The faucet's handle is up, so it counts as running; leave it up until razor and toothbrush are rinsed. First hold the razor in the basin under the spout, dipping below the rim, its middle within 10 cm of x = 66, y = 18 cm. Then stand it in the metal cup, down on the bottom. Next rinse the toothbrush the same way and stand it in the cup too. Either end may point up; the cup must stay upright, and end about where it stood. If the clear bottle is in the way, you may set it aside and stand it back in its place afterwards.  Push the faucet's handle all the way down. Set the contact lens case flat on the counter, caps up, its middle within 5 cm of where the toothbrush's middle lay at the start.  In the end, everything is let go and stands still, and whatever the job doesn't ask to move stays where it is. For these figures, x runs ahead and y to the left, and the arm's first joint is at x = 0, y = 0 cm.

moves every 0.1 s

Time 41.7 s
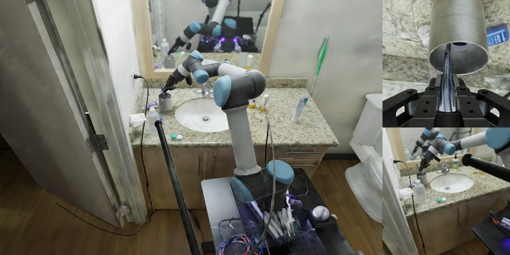C543 R455720566432573491515502401010

R500507500
R500507500
R500507500
R500505500
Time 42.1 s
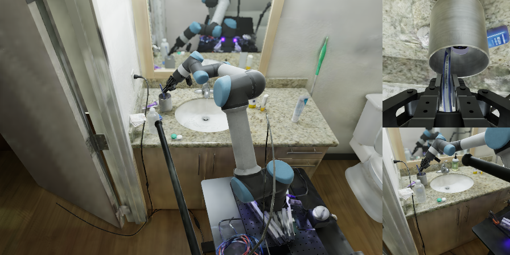C543 R455721566432573491515502401010

R500502500
hold
hold
hold
R501500500500500500520
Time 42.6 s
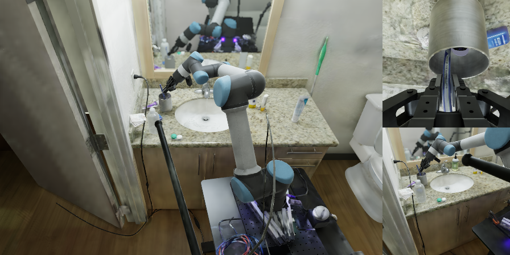C543 R455722566432573491515502401010

R501500500500500500520
R501499500500500500520
R500498500500500500509
R503495500
